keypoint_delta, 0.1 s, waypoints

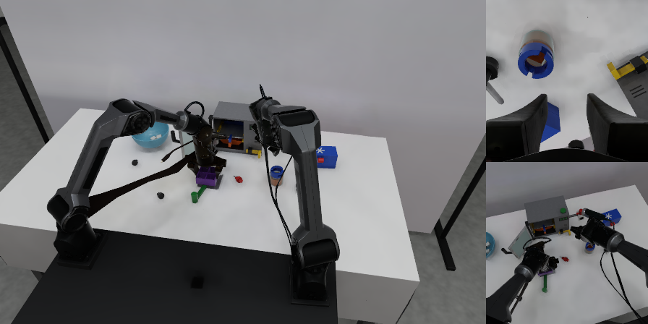R 96 753 948, 18 93 32, -69 -11 72, 38. L -127 850 930, 2 99 16, -98 -1 18, 69. Camera 888, 0 65 76, 100 0 0

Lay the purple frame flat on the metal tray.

R501499502504501497498499504 L506499499511501502499498505
